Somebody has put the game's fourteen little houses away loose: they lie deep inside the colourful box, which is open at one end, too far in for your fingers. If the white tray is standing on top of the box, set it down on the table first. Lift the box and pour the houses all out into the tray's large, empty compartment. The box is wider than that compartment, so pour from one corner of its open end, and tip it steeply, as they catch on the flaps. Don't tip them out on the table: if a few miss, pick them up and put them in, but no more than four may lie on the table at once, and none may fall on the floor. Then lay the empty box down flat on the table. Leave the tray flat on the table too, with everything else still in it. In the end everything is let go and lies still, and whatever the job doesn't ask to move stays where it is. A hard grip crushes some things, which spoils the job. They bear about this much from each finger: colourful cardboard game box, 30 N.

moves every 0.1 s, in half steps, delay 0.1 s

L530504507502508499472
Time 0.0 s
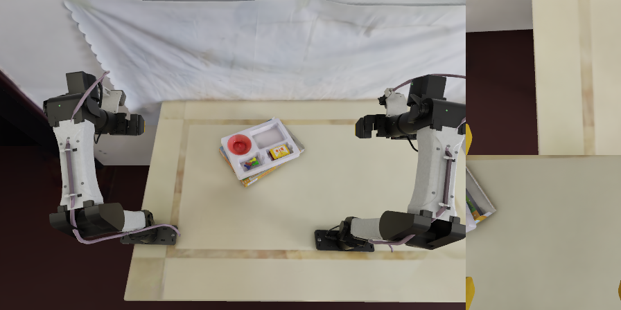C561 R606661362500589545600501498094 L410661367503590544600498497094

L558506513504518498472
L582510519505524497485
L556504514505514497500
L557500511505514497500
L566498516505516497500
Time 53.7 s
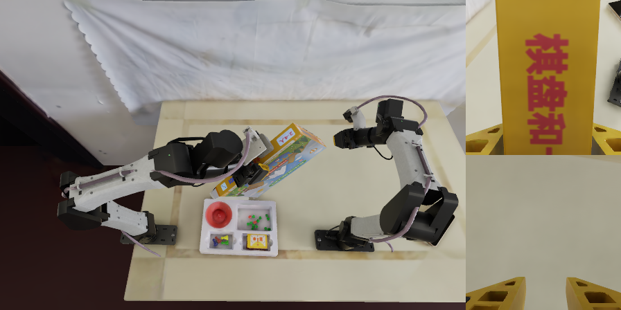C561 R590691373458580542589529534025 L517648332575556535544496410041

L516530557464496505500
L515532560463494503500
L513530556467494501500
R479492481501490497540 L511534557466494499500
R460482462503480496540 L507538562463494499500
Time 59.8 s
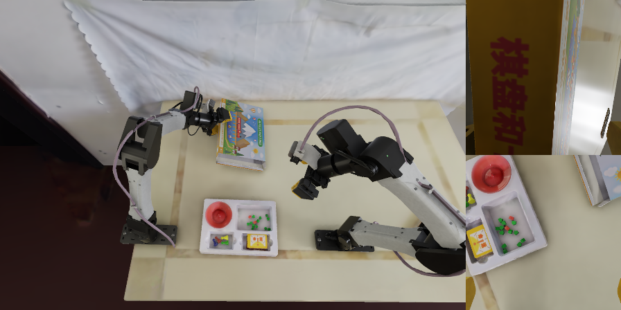C561 R544669328450585516541508591093 L488716410579557522557418506079

L506540517515502537510
L505542518513502538500
L478526518513502529500
L454512519513502520500
L436492519513504512500
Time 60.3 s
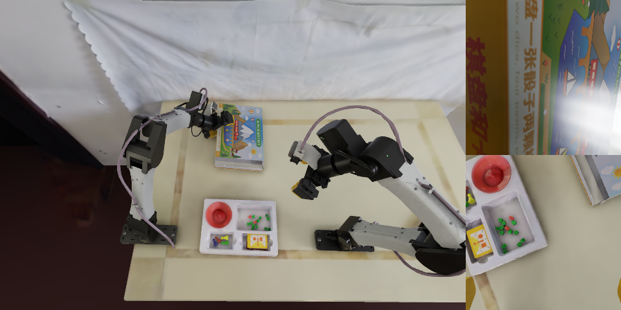C561 R544669328450585516541508591093 L486724410567570523572430503094

L421482518511502508500
L428458512510502506500
L442436505511506503500
L456410502514508502500
L461394511518508500500
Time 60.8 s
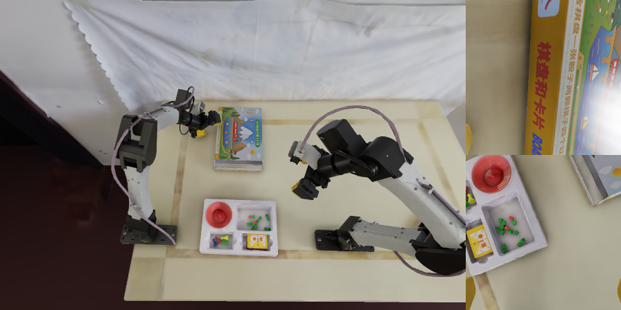C561 R544669328450585516541508591093 L472724410564574521574434507094

L478406518520506499500
L493426522521506498500
L503448514516506501500
L504458512513506500500
L504458512513504500500
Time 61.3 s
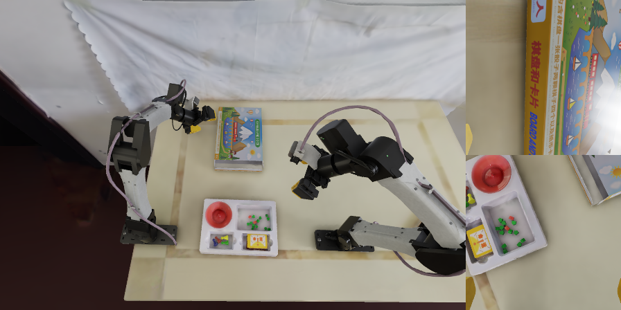C561 R544669328450585516541508591093 L468717411565573522574433505094

L503458514513504500500
L504462512512504501500
L502470508509502500500
L502486504
L500498500
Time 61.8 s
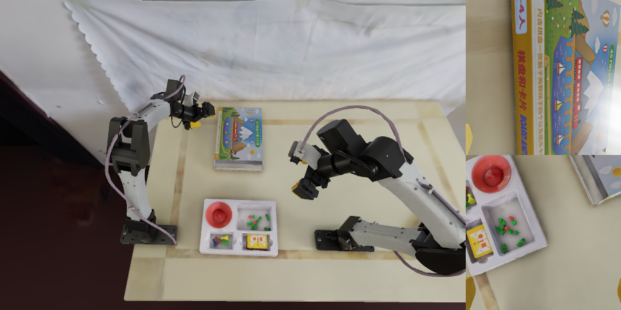C561 R544669328450585516541508591093 L468711412565571525574433499094

L500506500
L500506500
L500506500
L500506500
L500504500
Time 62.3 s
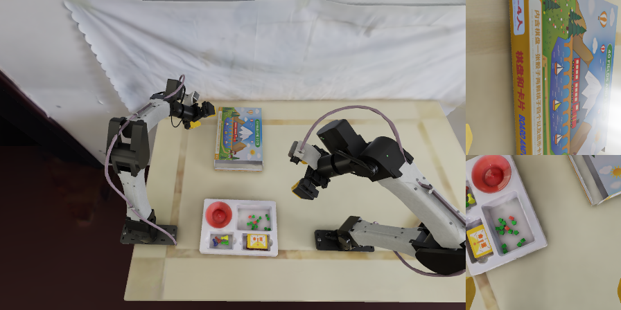C561 R544669328450585516541508591093 L468711412565571525574433499094

L499504498
L500504500
L500504500
L500504500
L500504500
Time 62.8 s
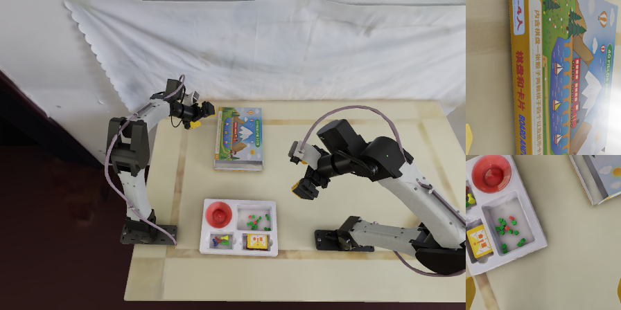C561 R544669328450585516541508591093 L468711412565571525574433499094

L500504500
L500504500
L500504500
hold
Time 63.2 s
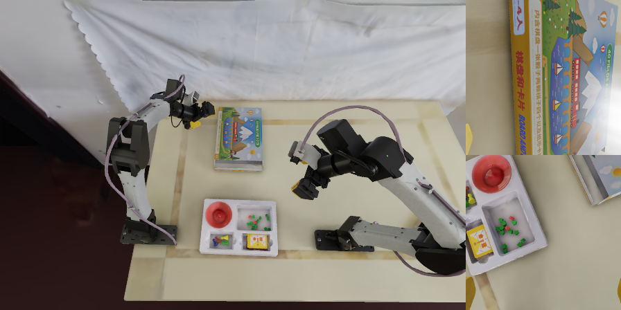C561 R544669328450585516541508591093 L468711412565571525574433499094

L500504500
L500504500
L500504500
hold
L499504498
done
